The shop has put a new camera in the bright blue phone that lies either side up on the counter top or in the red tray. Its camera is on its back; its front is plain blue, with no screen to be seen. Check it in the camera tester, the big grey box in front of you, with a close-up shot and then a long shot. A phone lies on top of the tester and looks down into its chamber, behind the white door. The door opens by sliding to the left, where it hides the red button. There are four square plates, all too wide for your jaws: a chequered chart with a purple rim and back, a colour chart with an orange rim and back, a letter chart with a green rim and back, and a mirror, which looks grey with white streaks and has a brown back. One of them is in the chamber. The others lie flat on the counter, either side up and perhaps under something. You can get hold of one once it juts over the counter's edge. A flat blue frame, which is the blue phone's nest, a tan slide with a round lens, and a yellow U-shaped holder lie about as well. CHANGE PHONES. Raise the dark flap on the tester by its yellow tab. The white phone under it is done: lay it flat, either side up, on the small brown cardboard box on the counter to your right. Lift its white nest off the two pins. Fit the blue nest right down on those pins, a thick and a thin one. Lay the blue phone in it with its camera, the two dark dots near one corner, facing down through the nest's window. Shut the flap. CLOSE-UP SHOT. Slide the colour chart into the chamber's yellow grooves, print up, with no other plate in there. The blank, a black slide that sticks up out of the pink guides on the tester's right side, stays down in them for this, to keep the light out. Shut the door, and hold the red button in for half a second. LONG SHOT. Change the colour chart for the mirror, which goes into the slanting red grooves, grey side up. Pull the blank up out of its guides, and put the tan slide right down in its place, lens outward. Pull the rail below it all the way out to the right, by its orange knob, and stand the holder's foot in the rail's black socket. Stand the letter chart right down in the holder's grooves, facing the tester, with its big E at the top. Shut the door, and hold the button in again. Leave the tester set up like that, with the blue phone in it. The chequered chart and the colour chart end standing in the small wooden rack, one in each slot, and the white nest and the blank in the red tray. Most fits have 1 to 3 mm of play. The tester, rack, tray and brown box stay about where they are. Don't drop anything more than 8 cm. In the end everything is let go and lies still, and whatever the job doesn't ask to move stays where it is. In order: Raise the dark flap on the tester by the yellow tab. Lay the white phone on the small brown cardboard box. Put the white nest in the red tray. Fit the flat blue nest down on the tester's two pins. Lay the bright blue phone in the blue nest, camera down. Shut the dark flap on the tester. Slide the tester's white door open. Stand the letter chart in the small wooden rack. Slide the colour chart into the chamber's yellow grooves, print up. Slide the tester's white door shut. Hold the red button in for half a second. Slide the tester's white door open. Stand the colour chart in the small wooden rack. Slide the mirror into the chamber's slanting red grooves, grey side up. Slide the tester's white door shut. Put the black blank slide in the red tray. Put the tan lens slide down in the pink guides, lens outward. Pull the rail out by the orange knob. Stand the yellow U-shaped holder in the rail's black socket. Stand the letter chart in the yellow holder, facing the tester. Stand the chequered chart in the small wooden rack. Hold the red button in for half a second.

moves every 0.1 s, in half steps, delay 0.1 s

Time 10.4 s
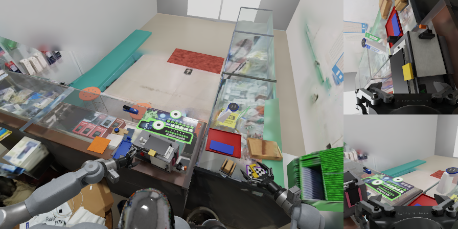C548 R596713359458526587590502543103e597731219 L463738384566550556464587466102e347682281

L505508491500504504500e504486503
hold
hold
hold
hold
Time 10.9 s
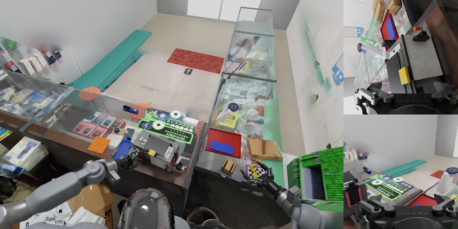C548 R596713359458526587590502543103e597731219 L463739383566551555462586467102e348678282

L506502501500502500483
L509506507500502500483
L509508511500500500471
L507508511500498500480
L509508511500500500472
